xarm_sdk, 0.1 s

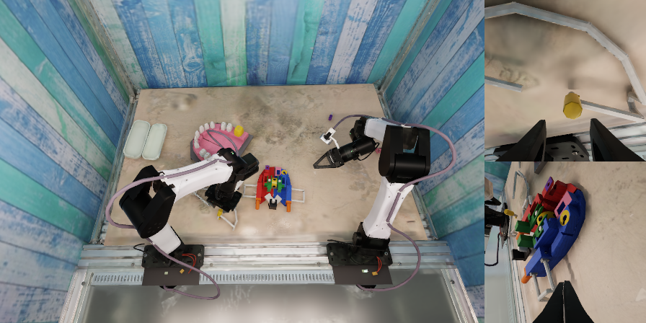R 295 -196 76, -16 86 -49, 49 -36 -79, 0. L 142 149 72, -14 22 -97, -47 -87 -13, 34. Camera -176 59 924, 50 1 -86, -1 -100 -2
right.set_servo_cartesian([295.3, -196.1, 75.9, -122.0, -21.4, 23.3])
right.set_gripper_position(0)
left.set_servo_cartesian([142.0, 148.9, 72.1, -172.3, 12.7, -26.4])
left.set_gripper_position(315)

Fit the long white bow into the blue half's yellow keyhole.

left.set_servo_cartesian([146.8, 141.9, 59.4, -173.6, 11.1, -26.6])
left.set_gripper_position(304)
